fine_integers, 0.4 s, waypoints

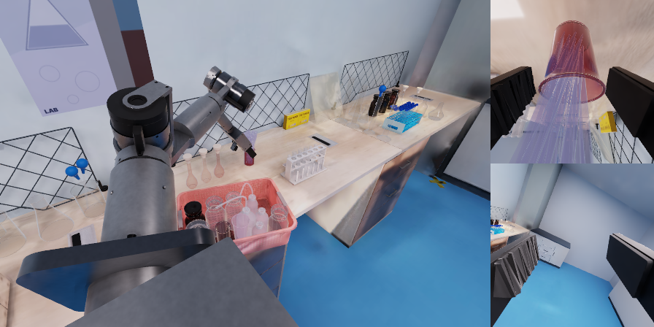R 219 -512 741, 99 6 12, 0 -89 46, 72. L 604 814 76, 55 -3 -83, 5 100 0, 70. Base. Head 55 35. Camera 56 46 665, 46 67 -57, 82 -57 0
21946,-51199,74058,18240,5107,20968,7186,60389,81424,7611,666,25574,-167,6952,0,0,0,9614,6092

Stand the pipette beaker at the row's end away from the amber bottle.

21926,-51191,74063,18251,5104,20933,7186,57204,81606,12550,648,25554,-179,6880,3,2,-2,9614,6090
